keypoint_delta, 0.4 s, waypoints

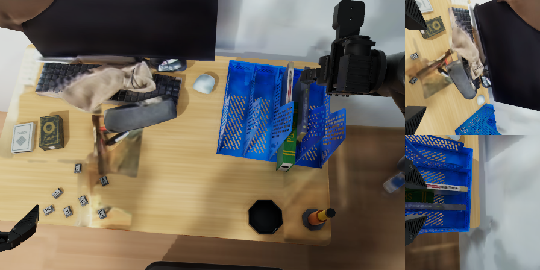R 279 767 416, 4 92 39, 100 0 -9, 42. L -390 769 142, 32 59 74, 92 0 -40, 108. Camera 1071, 0 94 34, 100 0 0

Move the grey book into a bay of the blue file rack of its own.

R463565557502509479502508473
